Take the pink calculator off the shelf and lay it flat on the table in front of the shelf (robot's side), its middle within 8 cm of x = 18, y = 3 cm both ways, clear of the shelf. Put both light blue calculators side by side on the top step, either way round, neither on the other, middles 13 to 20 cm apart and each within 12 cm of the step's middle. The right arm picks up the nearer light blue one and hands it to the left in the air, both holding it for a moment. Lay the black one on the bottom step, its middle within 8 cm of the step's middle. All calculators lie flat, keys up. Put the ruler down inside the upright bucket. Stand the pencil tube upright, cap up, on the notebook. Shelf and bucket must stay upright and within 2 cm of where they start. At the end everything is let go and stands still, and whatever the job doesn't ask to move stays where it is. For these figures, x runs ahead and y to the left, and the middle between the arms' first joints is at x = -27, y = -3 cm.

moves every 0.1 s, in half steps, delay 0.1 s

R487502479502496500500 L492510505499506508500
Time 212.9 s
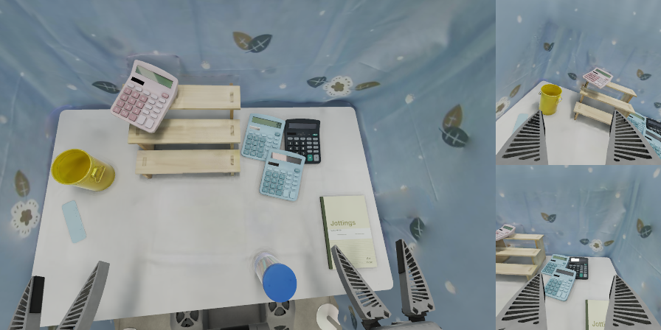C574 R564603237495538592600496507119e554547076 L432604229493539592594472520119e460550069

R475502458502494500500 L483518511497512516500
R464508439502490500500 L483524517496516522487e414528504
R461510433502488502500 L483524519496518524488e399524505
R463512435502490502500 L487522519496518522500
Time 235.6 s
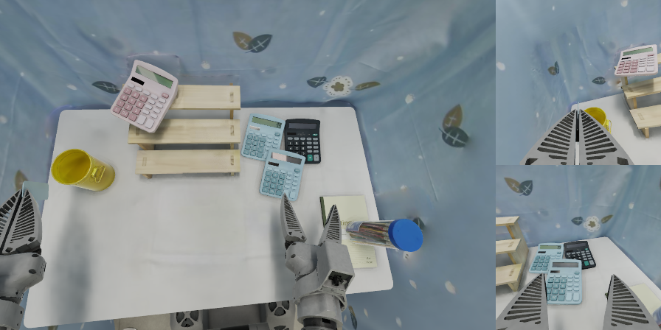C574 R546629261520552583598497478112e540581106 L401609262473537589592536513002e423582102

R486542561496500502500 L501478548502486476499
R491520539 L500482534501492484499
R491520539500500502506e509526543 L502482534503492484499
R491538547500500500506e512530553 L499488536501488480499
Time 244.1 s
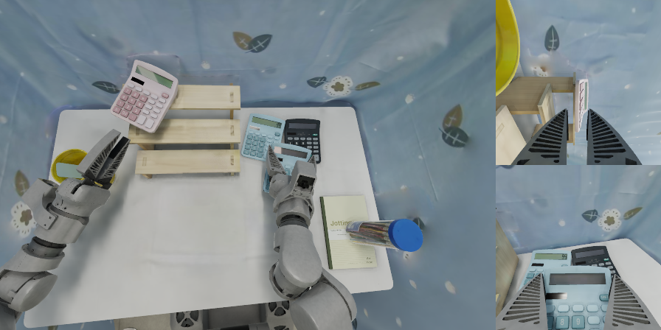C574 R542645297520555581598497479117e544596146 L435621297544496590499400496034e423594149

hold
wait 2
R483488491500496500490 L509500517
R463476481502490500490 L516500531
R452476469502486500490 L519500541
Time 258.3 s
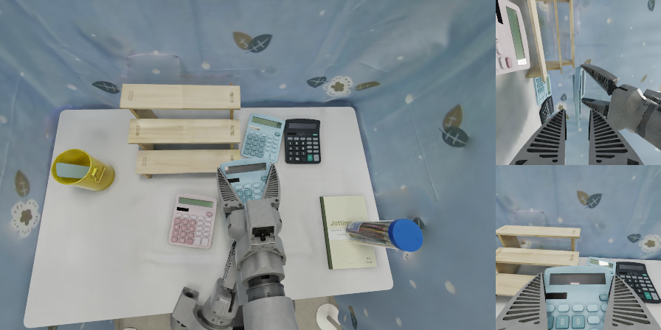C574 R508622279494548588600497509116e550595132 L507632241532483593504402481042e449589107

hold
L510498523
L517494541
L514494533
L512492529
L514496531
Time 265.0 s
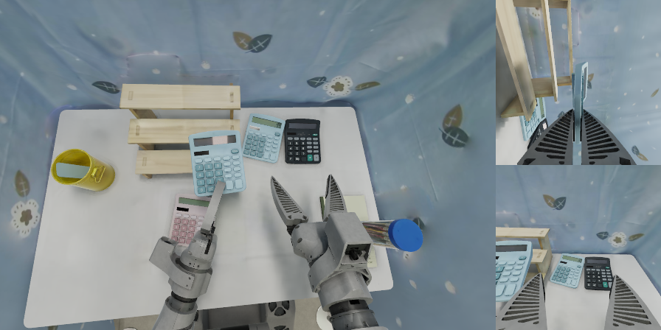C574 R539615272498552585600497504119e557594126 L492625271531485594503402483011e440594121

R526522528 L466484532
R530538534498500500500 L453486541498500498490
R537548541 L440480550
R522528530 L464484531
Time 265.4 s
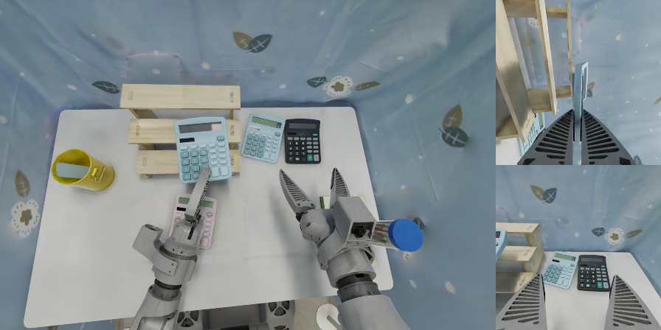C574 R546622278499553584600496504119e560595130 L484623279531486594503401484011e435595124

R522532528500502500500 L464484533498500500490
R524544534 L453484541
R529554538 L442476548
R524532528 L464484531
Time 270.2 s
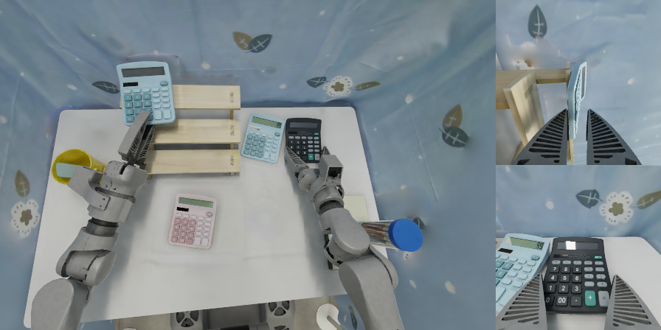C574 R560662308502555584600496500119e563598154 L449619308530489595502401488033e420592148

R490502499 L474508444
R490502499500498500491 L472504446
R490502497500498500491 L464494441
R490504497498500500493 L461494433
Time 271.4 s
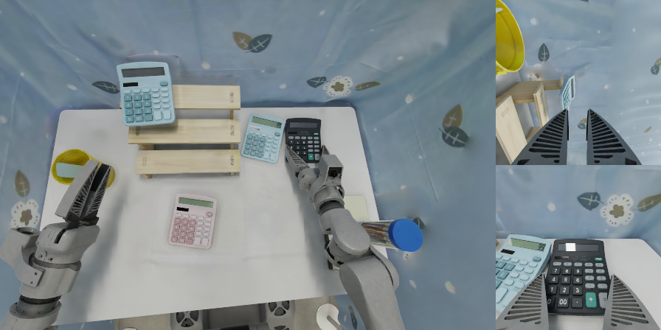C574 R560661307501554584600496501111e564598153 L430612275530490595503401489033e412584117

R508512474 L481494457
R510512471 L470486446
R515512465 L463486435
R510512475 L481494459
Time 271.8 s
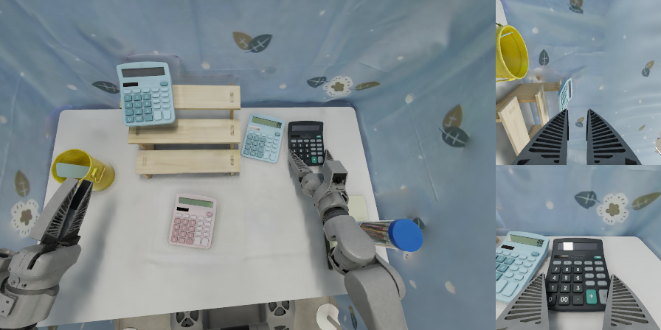C574 R562661303501554584600496501111e565598149 L424609266530490595503401489033e412580110

R512512469 L495502484
R517510459
R512510469498500502509
R503510484498500502509
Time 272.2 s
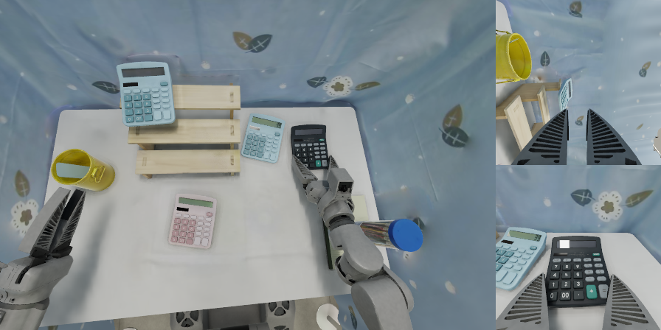C574 R565662298501555584600496501114e567597144 L423609262530491595503401489033e411578106

R499508492500500502506
R500506494
R500506494
R500506494
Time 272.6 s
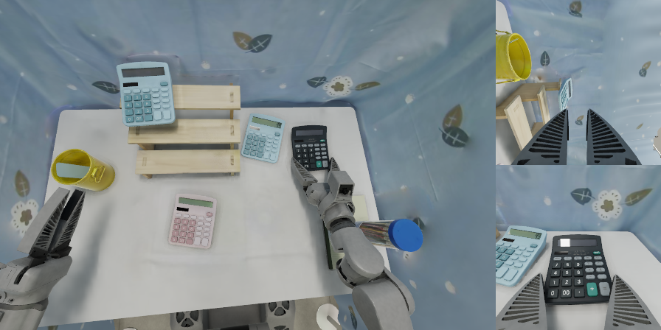C574 R565662298501554584600496502119e568597143 L423608262530491595503401489033e410578106

R501482480
R500460468
R502474472
R500488500
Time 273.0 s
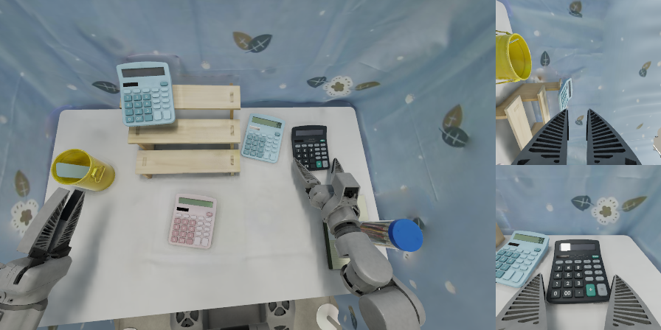C574 R565657295501554584600496502119e568597141 L423608262530491595503401489033e410578106

R503490520
R502482532
R502486526
R503488520
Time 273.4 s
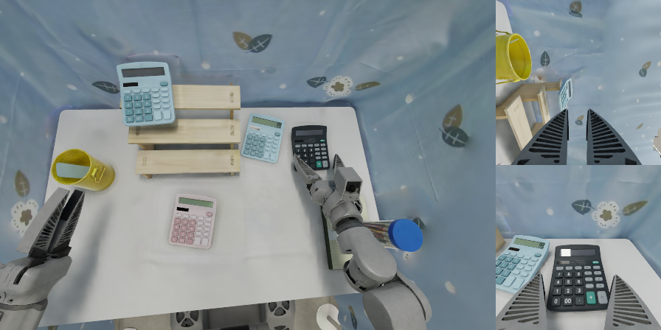C574 R564653299501554584600496502119e568597144 L423608262530491595503401489033e410578106

R503492516
R503494512
R503496510
R503498508
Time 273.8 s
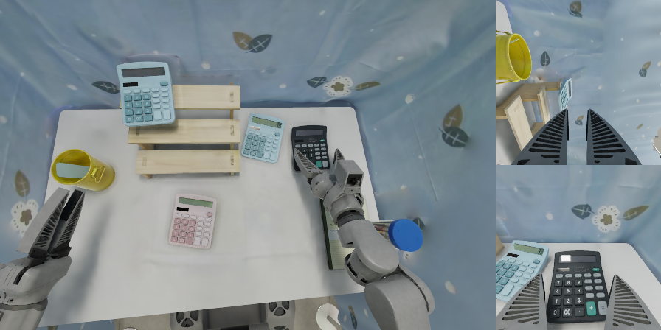C574 R564652302500554584600496502119e568598147 L423608262530491595503401489033e410578106

R501498508
R501498508
R502498506
hold
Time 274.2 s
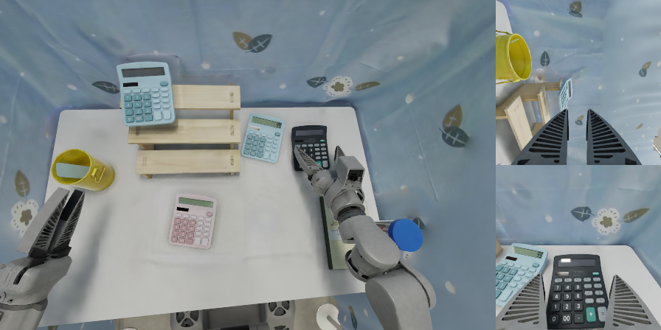C574 R564651304501554584600496502119e568598149 L423608262530491595503401489033e410578106

hold
R502504498
R502504498
hold
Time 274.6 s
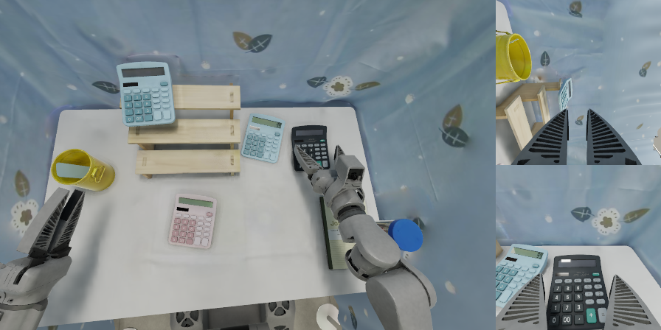C574 R564651304501554584600496502119e568598149 L423608262530491595503401489033e410578106

hold
hold
R499498510492498499500
R499496516488496499500
R500486522490494499500
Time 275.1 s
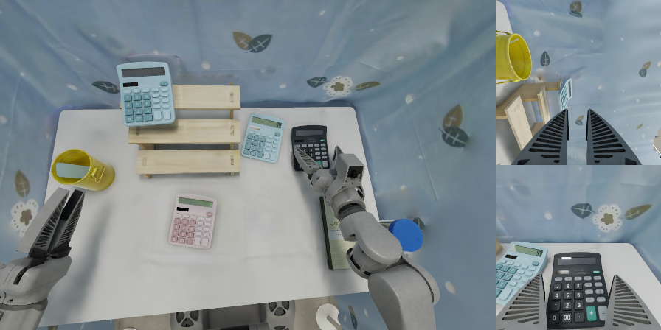C574 R565651305500559581600496503119e568597153 L423608262530491595503401489033e410578106

R499490514494496500500
R497492512496498500500
R495496510494496500500
R497496512494496500500
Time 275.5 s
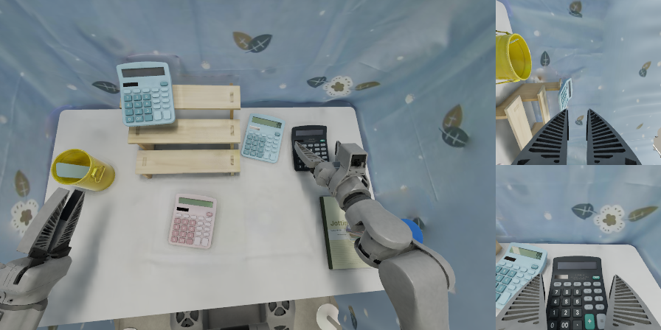C574 R565650307498562579600496505119e569597159 L423608262530491595503401489033e410578106

R499494512494496502500
R497494512494498502500
R497494512494498500500
R495496508
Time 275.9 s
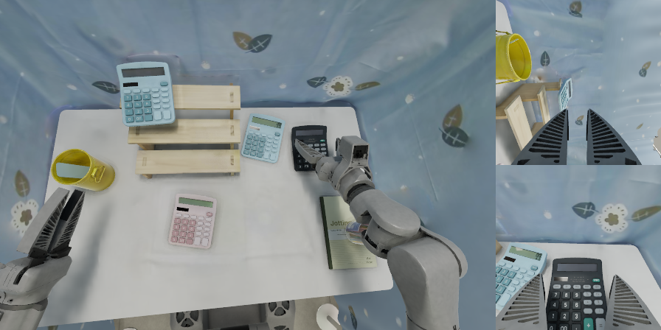C574 R565649309497565576600497507119e570596164 L423608262530491595503401489033e410578106

R496496504
R496500500
R496500500
R496500500
R496500500
R496500500
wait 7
R497510510
R497520520
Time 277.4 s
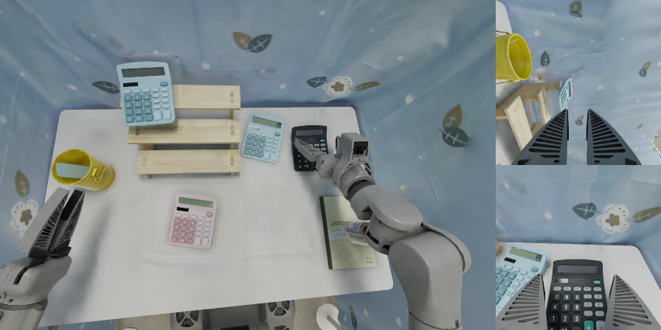C574 R564650310496567574600497508119e570596167 L423608262530491595503401489033e410578106

R500526534
R503528542
R505522538
R506516532
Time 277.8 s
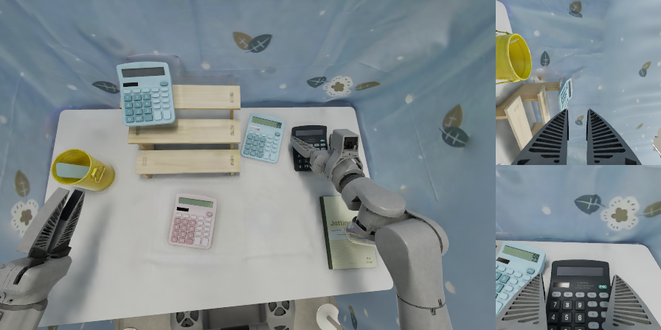C574 R563656315496567574600497508119e569595171 L423608262530491595503401489033e410578106

R504514528
R502514528
R503506520
R501498510
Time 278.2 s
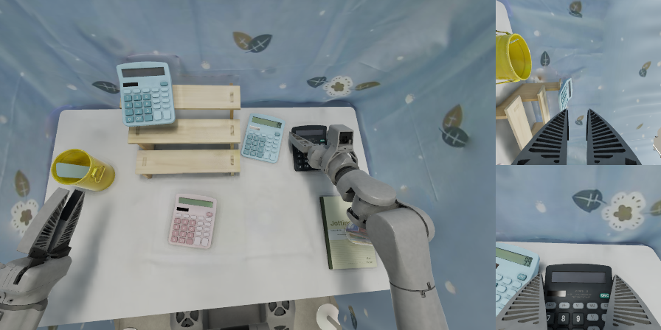C574 R563659320496567574600497508119e568594175 L423608262530491595503401489033e410578106

R502496504502500500488
R502498504502498500488
R502498504502500500490
R506498502502500498490
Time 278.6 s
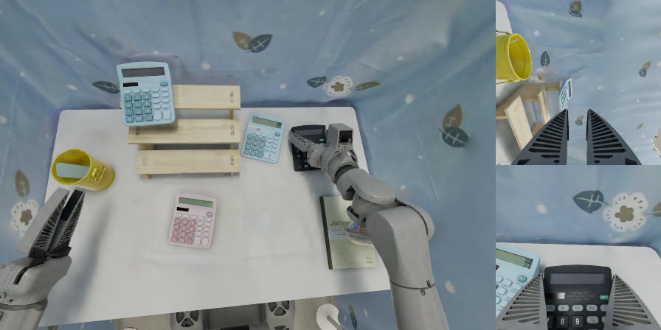C574 R563659320495567575600498508117e568594175 L423608262530491595503401489033e410578106

R504498502502500498490
R504498502
R504500500
R504480500
R504462500
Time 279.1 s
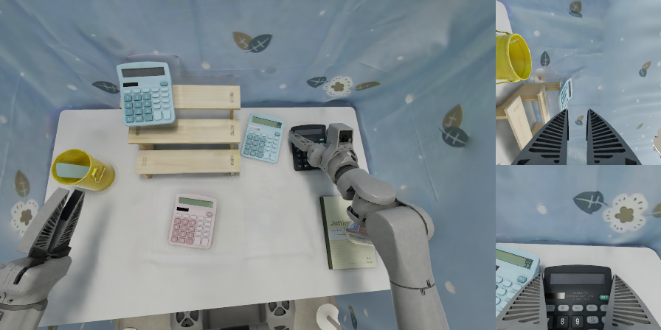C574 R562658320495566575600497509117e569594175 L423608262530491595503401489033e410578106

R510438501
R510418501
R508440505
R506476504
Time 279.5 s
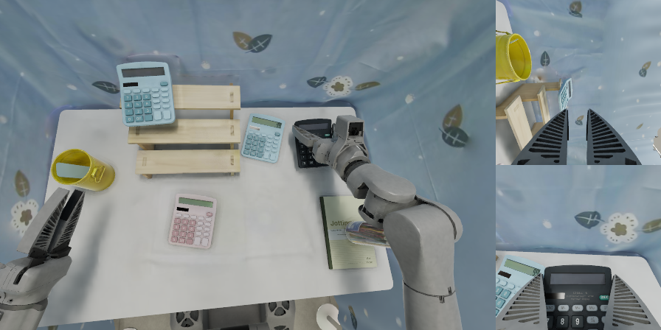C574 R563647320495566575600497509117e569593176 L423608262530491595503401489033e410578106

R506498500
R506496502
R504498502
R504498502
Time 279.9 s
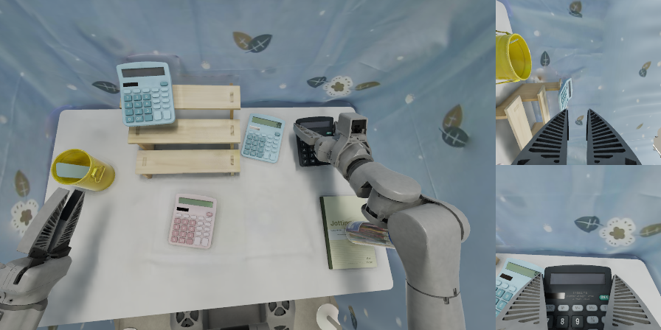C574 R563645320496566575600497509117e569593177 L423608262530491595503401489033e410578106

R504498502
R504498500
R504498500
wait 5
R479496482
R460490465
R443490452498502502490
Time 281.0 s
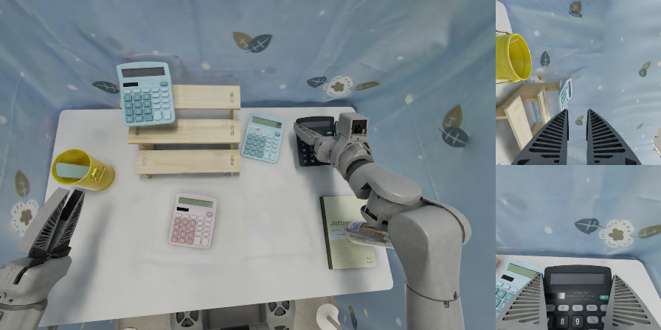C574 R561644319497565576600496508117e567594175 L423608262530491595503401489033e410578106

R437492449
R433492449
R456498467
R456498469
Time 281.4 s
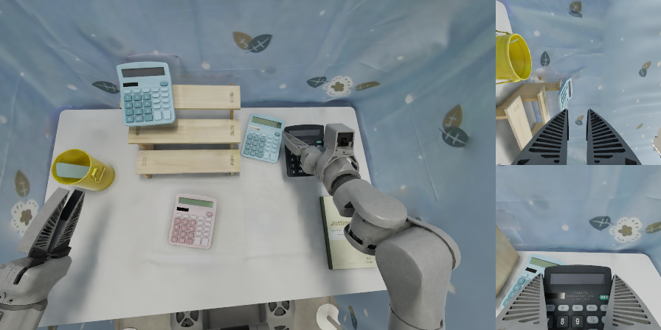C574 R551641310497566575600497507117e560596169 L423608262530491595503401489033e410578106

R447494462500500498490
R433492453e473506462
R460498469e492504475
R458500473
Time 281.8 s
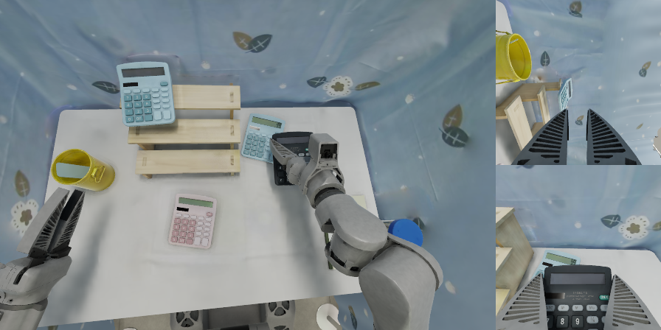C574 R542639304498566575600497506117e555597164 L423608262530491595503401489033e410578106

R446496468500502500490
R429494461
R458498475
R457500479
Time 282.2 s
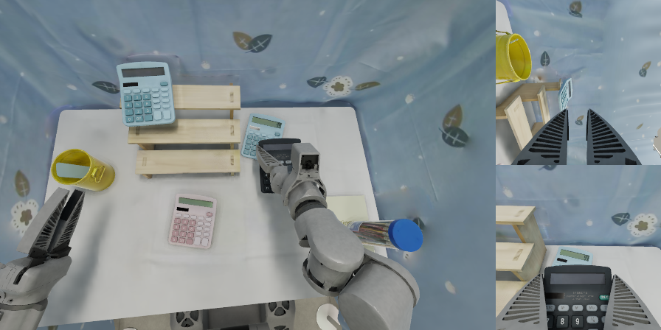C574 R532638298498566575600497506117e550597159 L423608262530491595503401489033e410578106

R446498474e479498478
R428496469e474496474
R455496483
R453498487502502500490
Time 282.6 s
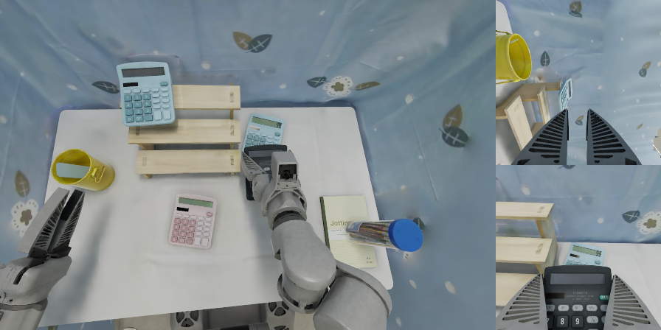C574 R520638293498566575600497506117e544596156 L423608262530491595503401489033e410578106

R443498484
R425502479
R457500487
R455502491
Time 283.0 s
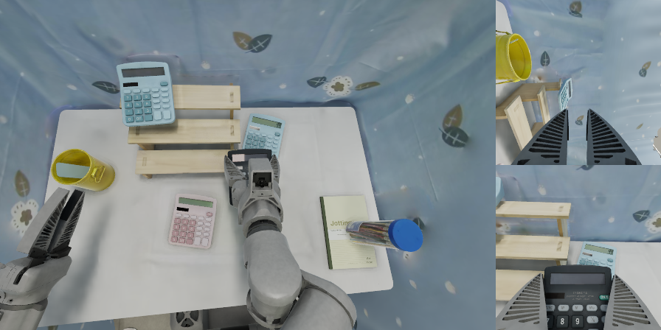C574 R509637290498566575600497505117e539594153 L423608262530491595503401489033e410578106

R440504492502502500490
R422504490
R454500497
R454498503
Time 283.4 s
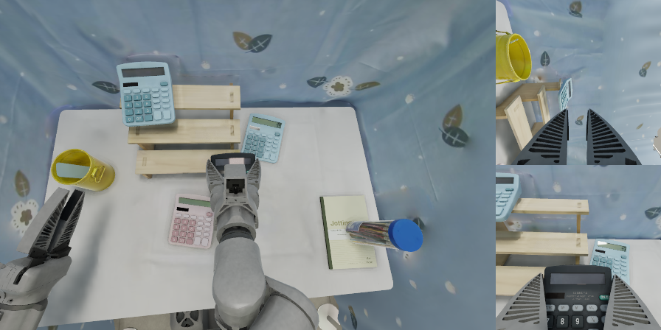C574 R499639287499566575600497505117e534592152 L423608262530491595503401489033e410578106

R439500506502504498490e458480501
R421502504e450476502
R448498504
R457504515
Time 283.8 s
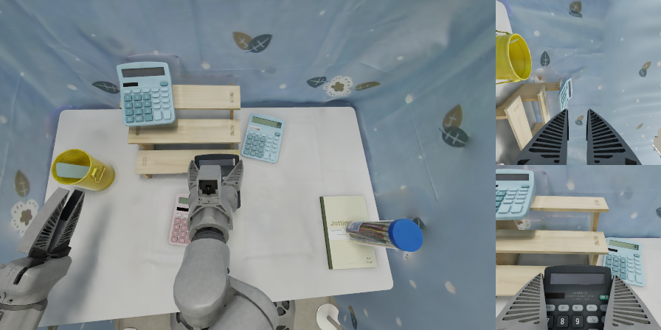C574 R487640287500566575600496503117e527589153 L423608262530491595503401489033e410578106

R454512525
R452510525
R474504532
R489502537
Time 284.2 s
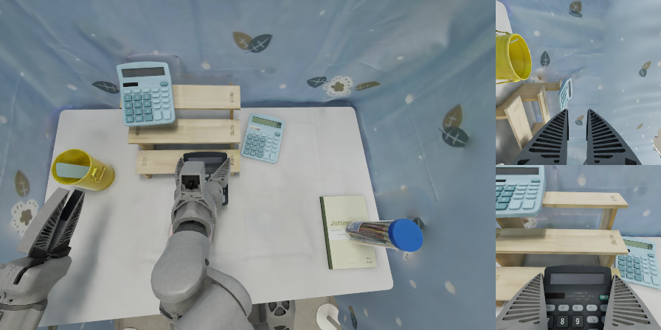C574 R481644290500566575600496503117e523587156 L423608262530491595503401489033e410578106

R497500538
R498498528
R496496522
R498496522
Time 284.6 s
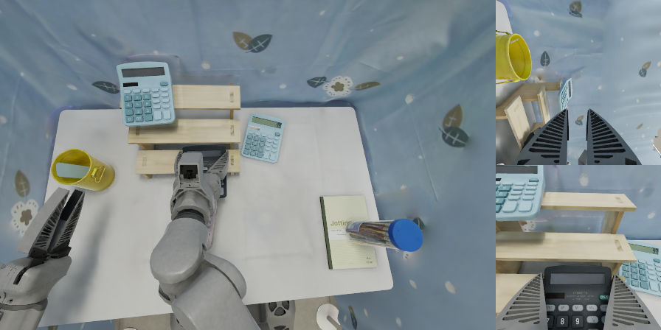C574 R480645296501566575600496503117e523586161 L423608262530491595503401489033e410578106

R499494520
R497494518
R495494516e511504519
R497496516e513504519
